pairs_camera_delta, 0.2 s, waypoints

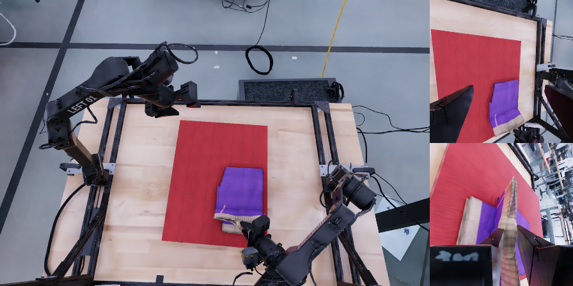R 91 265 830, -58 -38 72, 1 -89 -46, 12. L -82 -102 774, 57 22 79, 82 -20 -54, 79. Camera 1020, -1 -40 -92

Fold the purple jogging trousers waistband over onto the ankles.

R: position x=+0 y=+4 z=+5 rotation rx=-0.1 ry=+0.2 rz=+0.1 grip=-12 | L: position x=+0 y=+0 z=+0 grip=+1
